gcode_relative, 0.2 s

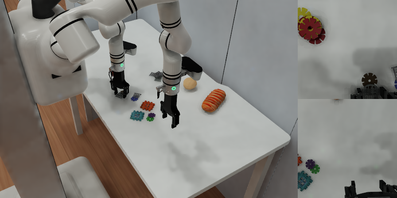R 291 -248 122, 1 0 -100, 0 -100 0, 54. L 262 96 13, 0 0 -100, 48 -88 0, 42. Camera -185 -890 909, 39 65 -65, 86 -52 0

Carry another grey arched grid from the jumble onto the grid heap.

T1 G91 G1 X0.0 Y0.0 Z0.0 A0.0 B0.0 C0.0 S54.2
T2 G91 G1 X0.0 Y0.3 Z-0.9 A-0.3 B0.3 C0.3 S20.9
